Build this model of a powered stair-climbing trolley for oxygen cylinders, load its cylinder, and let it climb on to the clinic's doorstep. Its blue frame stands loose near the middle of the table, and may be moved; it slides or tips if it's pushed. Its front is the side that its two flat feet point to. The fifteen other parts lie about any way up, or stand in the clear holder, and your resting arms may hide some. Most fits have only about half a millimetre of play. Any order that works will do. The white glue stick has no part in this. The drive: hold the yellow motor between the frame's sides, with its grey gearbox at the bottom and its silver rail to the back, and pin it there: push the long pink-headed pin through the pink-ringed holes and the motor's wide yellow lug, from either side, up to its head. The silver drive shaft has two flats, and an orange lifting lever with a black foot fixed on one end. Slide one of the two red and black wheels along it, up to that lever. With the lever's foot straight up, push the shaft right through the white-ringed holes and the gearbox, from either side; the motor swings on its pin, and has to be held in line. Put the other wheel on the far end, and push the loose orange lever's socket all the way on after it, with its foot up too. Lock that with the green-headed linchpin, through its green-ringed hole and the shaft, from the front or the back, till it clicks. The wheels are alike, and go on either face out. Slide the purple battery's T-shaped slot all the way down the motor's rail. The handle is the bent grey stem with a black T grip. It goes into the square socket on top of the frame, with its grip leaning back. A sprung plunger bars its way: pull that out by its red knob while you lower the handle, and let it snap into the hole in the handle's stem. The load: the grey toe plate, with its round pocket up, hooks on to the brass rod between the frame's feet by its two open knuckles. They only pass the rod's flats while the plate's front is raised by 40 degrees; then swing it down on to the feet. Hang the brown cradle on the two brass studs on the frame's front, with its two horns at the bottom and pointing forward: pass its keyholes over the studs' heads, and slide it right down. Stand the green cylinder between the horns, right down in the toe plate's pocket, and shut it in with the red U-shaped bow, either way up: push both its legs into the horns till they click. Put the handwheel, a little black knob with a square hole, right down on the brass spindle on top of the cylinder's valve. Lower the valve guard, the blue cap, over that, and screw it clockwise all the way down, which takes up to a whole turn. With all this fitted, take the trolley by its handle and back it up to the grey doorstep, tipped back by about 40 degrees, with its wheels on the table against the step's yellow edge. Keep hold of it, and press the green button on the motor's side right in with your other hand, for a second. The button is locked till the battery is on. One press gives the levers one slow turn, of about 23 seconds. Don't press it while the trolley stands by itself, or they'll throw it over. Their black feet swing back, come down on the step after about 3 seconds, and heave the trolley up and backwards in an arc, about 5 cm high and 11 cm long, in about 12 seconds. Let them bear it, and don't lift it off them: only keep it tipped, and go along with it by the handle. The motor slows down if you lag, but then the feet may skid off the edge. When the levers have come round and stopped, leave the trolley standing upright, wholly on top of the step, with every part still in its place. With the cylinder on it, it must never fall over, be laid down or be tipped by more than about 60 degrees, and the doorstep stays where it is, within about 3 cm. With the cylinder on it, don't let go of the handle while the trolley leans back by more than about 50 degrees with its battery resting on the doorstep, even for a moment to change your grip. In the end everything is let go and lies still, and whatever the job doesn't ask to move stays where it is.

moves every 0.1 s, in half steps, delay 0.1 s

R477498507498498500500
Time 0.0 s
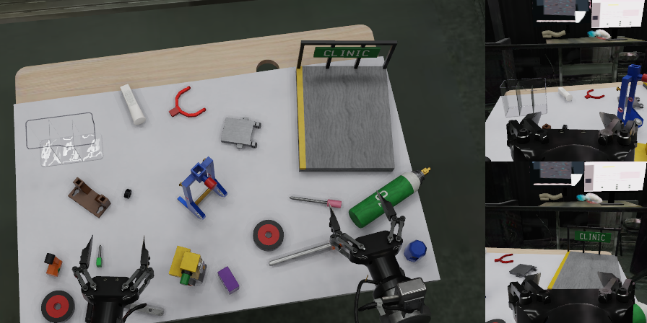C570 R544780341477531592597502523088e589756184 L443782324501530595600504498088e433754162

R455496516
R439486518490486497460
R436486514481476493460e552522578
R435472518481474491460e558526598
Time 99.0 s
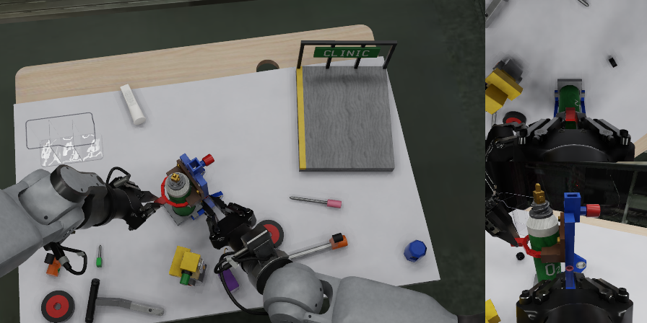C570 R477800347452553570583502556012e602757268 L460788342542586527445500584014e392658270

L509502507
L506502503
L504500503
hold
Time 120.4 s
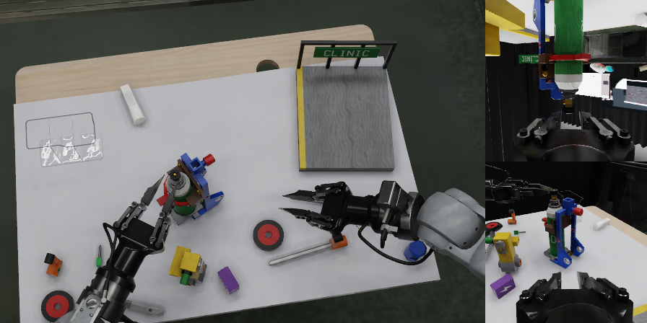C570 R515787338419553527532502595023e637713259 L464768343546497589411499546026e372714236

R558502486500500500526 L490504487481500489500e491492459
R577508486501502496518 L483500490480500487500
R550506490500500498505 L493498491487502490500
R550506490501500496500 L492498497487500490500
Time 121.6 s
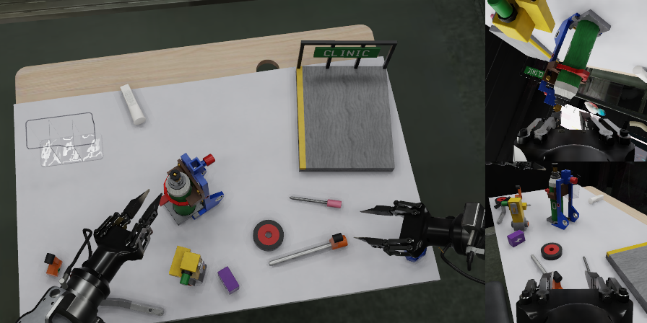C570 R550791328423559525532501595049e643693246 L457771340549519585416535541026e369706223

R560510486501498494500 L490504501481502489500
R577514486499500492500 L485498504481500487500
R554510491499500494500 L489496505489500492500
R554512491501500492500 L489500505489500492500
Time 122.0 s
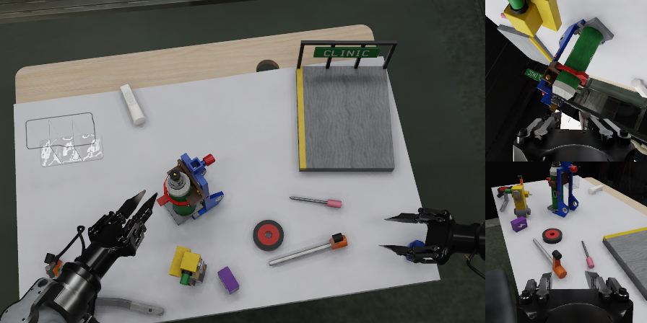C570 R561793325425562524531501595049e643689244 L456772340552525582419546537026e369703221

R560514486501498492500 L487504506483500490500
R575520484499498490500 L483504508481500489500
R553514493499500492500 L485500506489500492500
R553516493499500492500 L485500506489498492500
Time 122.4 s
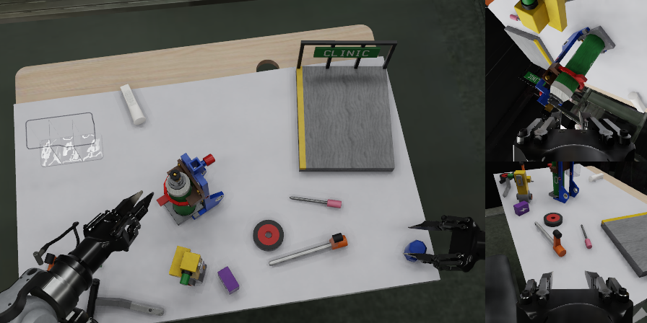C570 R572797322428566522530500595049e643686242 L454773341554531578423556532026e368702221

R558520488499496490500 L487504504483498490500
R562524488500498488500 L487500506485500490500
R549518492499500490500 L487500506489500492500
R529510496 L489500505492500497500
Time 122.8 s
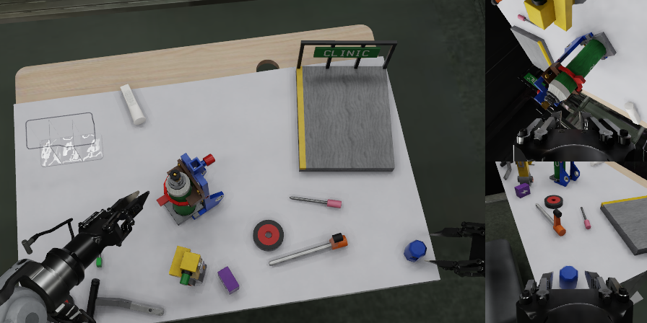C570 R582801319433571520528499596049e643684242 L452775341557535574427564525026e368701220

R514502502 L489502505485500490500
R504498503 L483504506474500482500
R504498503 L476504511470498482500
L478502513470498482500
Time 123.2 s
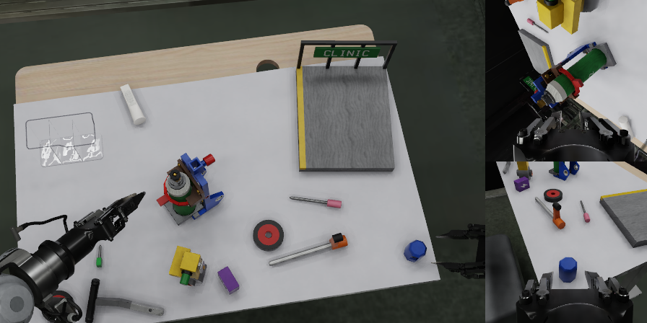C570 R584802319433572520528499596049e643684242 L450776341561541567435575513026e368701221

L481504510470500482500
L481504510470498482500e503516510
L485502510483498490500e501514504
L489504507481498489500
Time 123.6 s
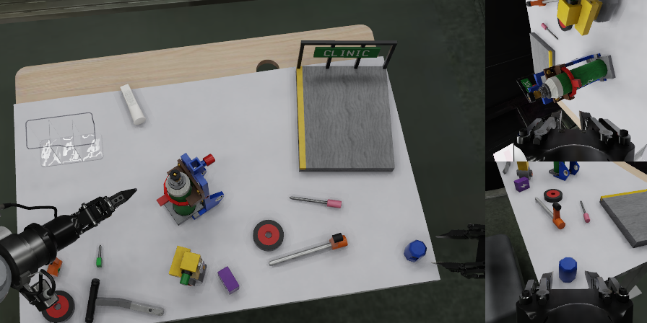C570 R584801319433572520528499596049e643684242 L447776343566546559445583497026e369702223

L490508501470500482500
L483504508470500482500
L479506509470498482500
L487504506483498490500
